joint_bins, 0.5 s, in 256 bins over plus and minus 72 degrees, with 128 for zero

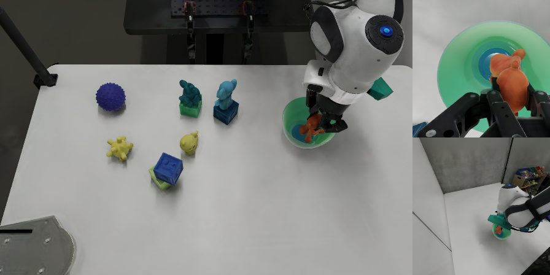R joints 24 42 -1 -112 2 149 87, 536 227 95, -7 -3 -100, 90 43 -8, 30. Camera 956 -73 836, -46 1 -89, 2 100 0

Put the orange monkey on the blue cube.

115 114 126 123 118 121 96 0
